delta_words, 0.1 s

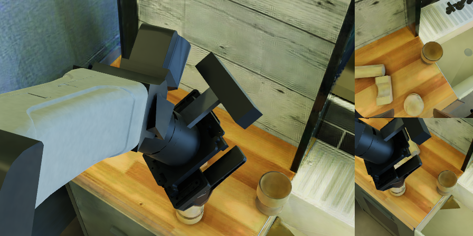R 15 545 319, 51 83 24, 44 -1 -90, 63. Camera 633, 0 79 62, 100 0 0

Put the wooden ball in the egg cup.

R down 2 tipaway 0 open 1
